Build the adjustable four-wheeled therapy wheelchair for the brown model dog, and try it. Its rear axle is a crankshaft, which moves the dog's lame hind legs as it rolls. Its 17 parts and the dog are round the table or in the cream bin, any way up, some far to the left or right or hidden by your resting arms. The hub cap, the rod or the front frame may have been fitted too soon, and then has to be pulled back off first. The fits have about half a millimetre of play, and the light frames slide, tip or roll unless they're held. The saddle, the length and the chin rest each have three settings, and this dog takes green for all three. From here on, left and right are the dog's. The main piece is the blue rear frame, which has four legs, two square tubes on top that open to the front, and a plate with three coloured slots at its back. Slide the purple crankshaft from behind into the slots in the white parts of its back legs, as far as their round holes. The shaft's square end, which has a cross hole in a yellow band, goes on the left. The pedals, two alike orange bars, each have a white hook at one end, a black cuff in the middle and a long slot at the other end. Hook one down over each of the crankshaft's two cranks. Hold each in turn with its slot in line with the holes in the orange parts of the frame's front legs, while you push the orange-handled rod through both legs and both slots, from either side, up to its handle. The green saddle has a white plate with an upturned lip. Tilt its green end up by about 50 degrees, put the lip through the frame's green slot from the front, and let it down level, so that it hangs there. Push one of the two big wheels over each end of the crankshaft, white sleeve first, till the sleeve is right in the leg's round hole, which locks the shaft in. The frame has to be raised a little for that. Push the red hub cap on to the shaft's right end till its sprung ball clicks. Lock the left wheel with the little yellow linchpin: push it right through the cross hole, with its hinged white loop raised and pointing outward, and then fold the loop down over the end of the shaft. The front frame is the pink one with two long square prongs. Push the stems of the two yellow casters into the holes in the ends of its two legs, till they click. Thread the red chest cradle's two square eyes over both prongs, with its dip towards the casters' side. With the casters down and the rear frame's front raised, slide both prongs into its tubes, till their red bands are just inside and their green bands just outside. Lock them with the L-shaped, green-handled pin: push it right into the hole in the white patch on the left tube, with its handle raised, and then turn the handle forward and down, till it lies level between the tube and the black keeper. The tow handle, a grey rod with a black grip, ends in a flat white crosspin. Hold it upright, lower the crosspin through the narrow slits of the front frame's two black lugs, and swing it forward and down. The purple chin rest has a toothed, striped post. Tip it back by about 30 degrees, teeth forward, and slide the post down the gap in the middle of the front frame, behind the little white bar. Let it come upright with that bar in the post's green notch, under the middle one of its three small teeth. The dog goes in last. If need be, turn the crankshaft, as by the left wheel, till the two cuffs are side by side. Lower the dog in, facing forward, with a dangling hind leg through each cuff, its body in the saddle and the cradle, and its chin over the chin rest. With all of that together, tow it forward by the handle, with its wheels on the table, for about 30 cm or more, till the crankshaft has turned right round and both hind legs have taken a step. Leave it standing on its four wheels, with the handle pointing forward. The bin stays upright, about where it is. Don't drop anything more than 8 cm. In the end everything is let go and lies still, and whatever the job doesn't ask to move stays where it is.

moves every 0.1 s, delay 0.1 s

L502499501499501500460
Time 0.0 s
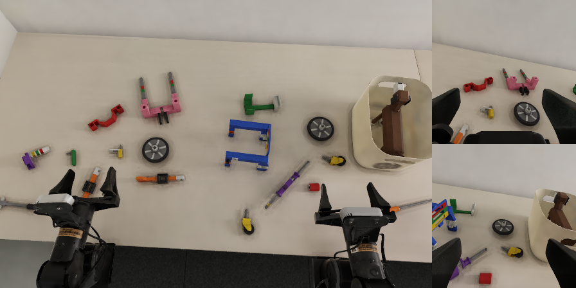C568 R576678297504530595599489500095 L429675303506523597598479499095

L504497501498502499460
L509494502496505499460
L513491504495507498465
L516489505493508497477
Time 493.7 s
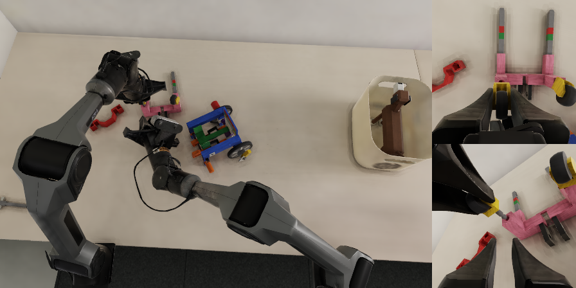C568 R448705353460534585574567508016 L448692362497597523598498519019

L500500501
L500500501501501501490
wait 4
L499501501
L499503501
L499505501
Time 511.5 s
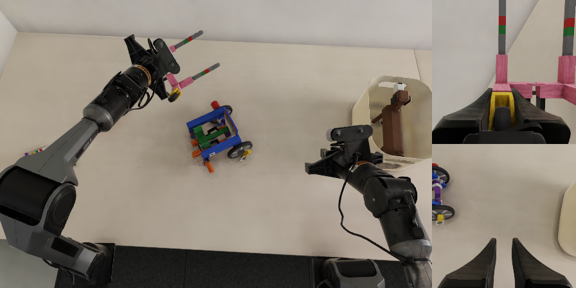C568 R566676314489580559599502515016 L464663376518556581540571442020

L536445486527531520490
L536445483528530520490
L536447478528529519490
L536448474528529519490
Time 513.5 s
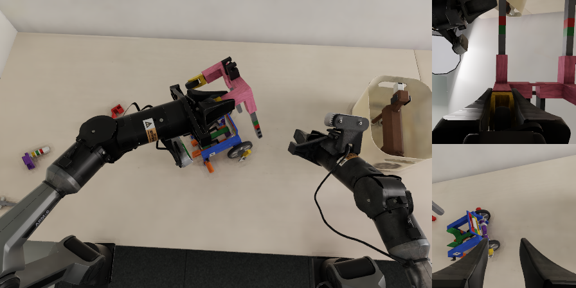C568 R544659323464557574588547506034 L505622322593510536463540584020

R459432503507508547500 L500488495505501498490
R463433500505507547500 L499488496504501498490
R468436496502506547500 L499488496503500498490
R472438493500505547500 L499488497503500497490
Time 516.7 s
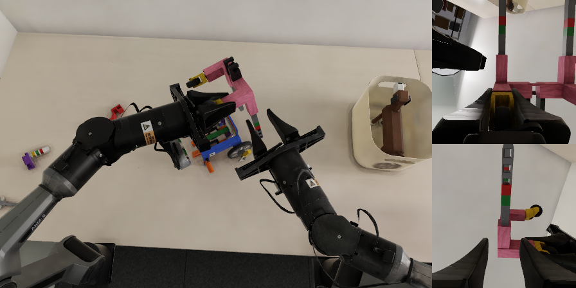C568 R518625318461507592410518460034 L505620320593507535464537586020

hold
R498500504
R496500509
R493500513500499501500
R492501515
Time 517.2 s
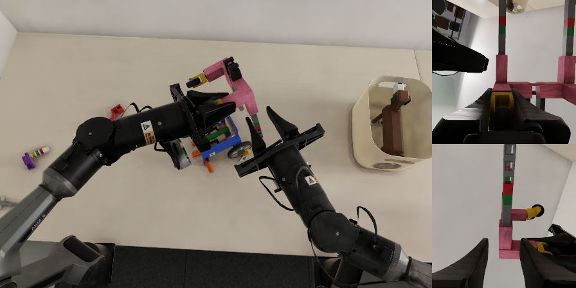C568 R517625320461506592410517461034 L505620320593507535465537586020

R491502515
R491501515500499501500
R493501512
R495501509
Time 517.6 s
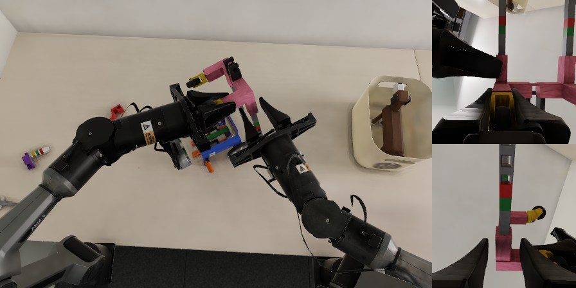C568 R514625325459506591410516459034 L505620320593507535465537586020

R497501505
R499501503
hold
hold
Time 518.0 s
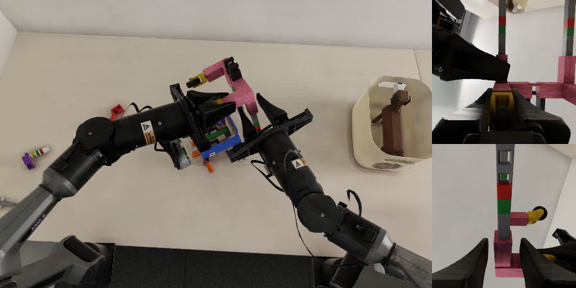C568 R514625326459506591410516459034 L505620320593507535465537586020

hold
R500501500500500500466
R500500500500500500466
R500500500500500500480
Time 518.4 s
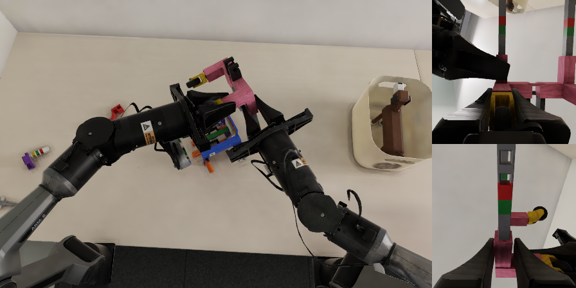C568 R514625327459506591410516459017 L505620320593507536464537586020

R499501500500500500484
R499501500500500500484
R499501500500500500484
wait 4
L500500500500500500514
L500500500500500500509
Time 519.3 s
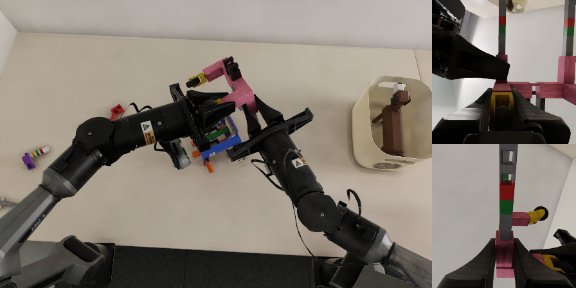C568 R514625327459505591410516459017 L505620320593507536464537586020

L500500500500500500507
R502498499
R502497499
R502497499
R502497499
R502497499
R502497499
R502498499
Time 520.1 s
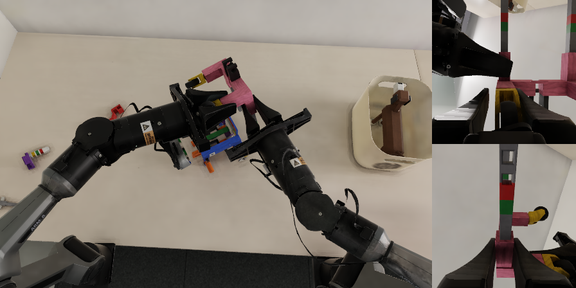C568 R514626327459506591410516459017 L505619320593507536464537586029

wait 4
L498500500
L496500499
L492500497
L488500495
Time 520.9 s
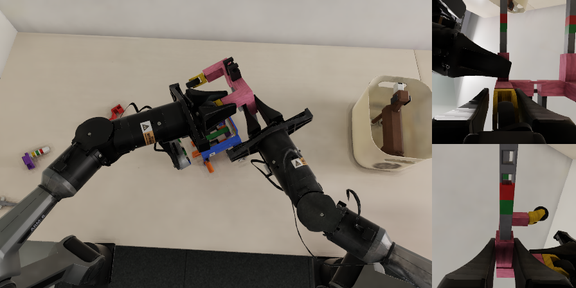C568 R514625327459506591410516459017 L504618320593506536465537586029

L484502493
L483505493
L483506492
L483506492
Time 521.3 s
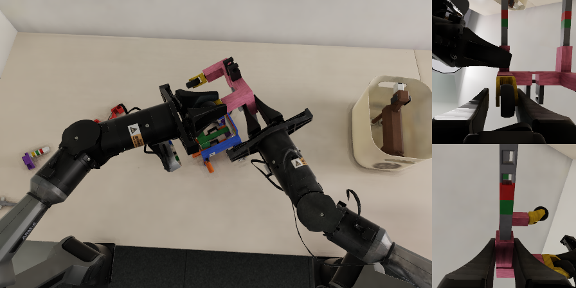C568 R514625327459506591410516459017 L499617318593505536465536586029

L482506492
L481506492
L480500494499500501500
L481495495499499499500
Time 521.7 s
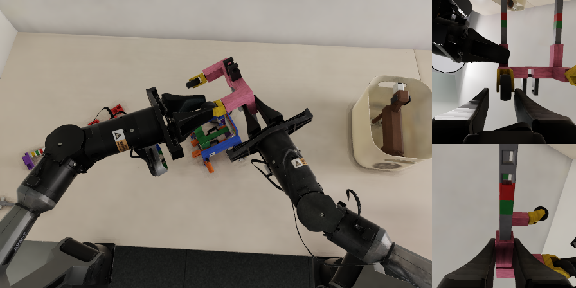C568 R514625327459506591410516459017 L493616316593505536465536586029

L480487510498494496506
L479480524497489493506
L475478543495482490500
L471478557492477487500
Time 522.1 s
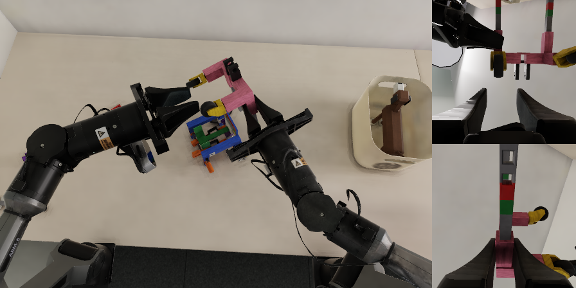C568 R514625327459506591410516459017 L487610320590500543460539583034

L464486568489473486500
L458492572487471485500
L454499570486471485500
L451504568485471485500
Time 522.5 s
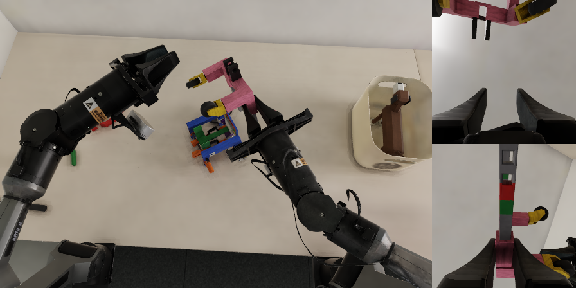C568 R514625327459506591410516459017 L476605341573493568446555564034

L447511564484471485500
L444516561483471485500
L441523556482471486500
L440527551482471486500
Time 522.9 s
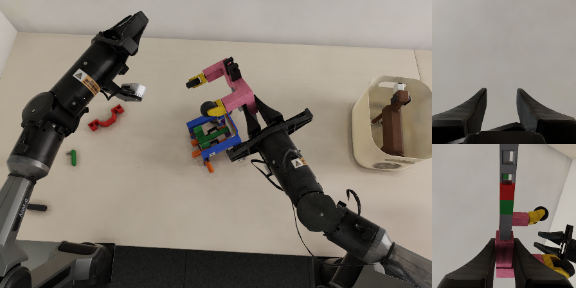C568 R514625327459506591410516459017 L459609360547498588440573534034

L438533545481471485500
L437538541481471485500
L437543535480471484500
L437547529480472484500
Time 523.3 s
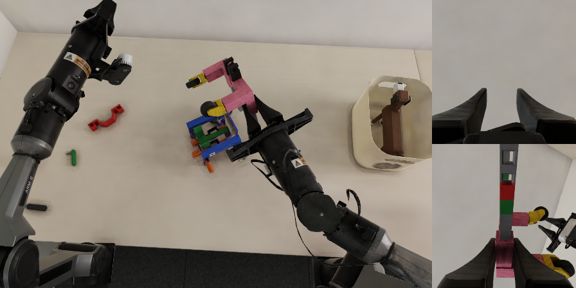C568 R514625327459506591410516459017 L441620373518512598447585499034

L438551522478472484500
L440552516478473485500
L458540509483481489500
L462544503482482488500
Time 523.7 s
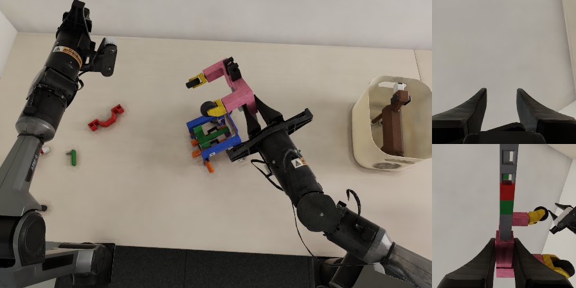C568 R514625327459506591410516459017 L423635379493533594467588467034

L460551500480480486500
L455561494476475484500
L455569489473473481500
L462572481472472480500
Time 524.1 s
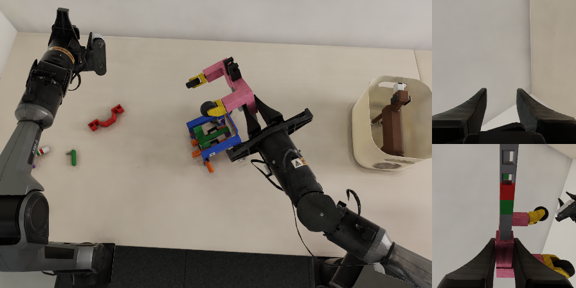C568 R514625327459506591410516459017 L411651378479555580490581442034

L467572475471473479500
L476571468470473478500
L482569464469474477500
L493564459469475477500
